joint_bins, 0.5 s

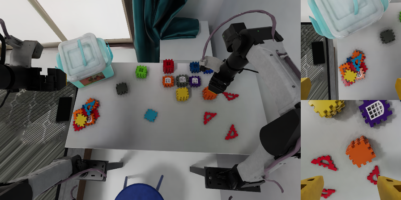R joints 10 111 103 -81 -6 -52, 361 -232 151, -1 11 -99, 88 -47 -6, 60. L joints 12 76 97 -83 6 12, 273 348 309, 47 0 -88, -2 -100 -1, 94. Camera 54 -5 719, 36 6 -93, 6 -100 -4

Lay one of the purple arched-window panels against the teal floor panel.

143 179 150 150 140 89 162 128 128 128 128 128 128 255
